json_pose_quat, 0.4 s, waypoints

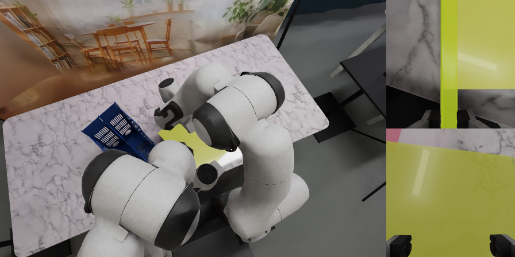R 446 -118 34, -36 -10 -93, -89 -25 37, 76. L 153 -98 14, 0 0 -100, 33 -94 0, 14. Camera 81 -16 986, 33 -14 -93, -38 -92 0
{"right": {"position": [0.446, -0.118, 0.034], "rotation": [0.150, 0.783, -0.593, -0.116], "gripper": 0.076}, "left": {"position": [0.153, -0.098, 0.014], "rotation": [0.001, 0.986, 0.169, 0.001], "gripper": 0.014}}

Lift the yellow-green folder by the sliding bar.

{"right": {"position": [0.443, -0.122, 0.023], "rotation": [0.155, 0.786, -0.588, -0.115], "gripper": 0.078}, "left": {"position": [0.113, -0.098, 0.019], "rotation": [0.001, 0.986, 0.167, 0.001], "gripper": 0.000}}
